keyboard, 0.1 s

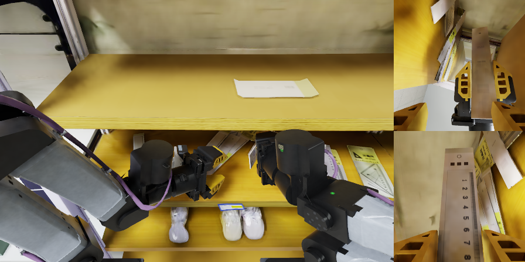R 157 401 408, -10 32 94, 13 94 -31, 34. L 51 417 355, 84 21 50, 7 -95 29, 51. Camera 526, -1 65 76, 100 1 0

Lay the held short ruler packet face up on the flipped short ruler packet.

R> d13 f2 w1 i1 l4 x10 L> f1 w2 i3 j2 x1
